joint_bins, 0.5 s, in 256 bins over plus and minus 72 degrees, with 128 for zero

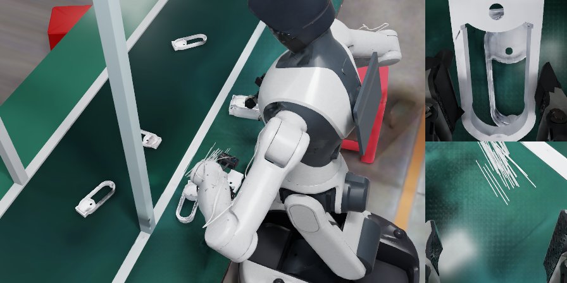R joints -143 -49 104 -126 -68 -36 -1, 212 -179 164, 52 75 -41, 79 -61 -11, 88. L joints 64 -21 -27 -125 61 -36 -37, 189 169 100, -5 -42 -90, -99 12 0, 62. Camera -171 1147 1670, 24 -58 -78, -92 -38 0

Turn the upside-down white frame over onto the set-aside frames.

139 135 116 136 117 123 109 186 118 111 128 128 111 124 106 45
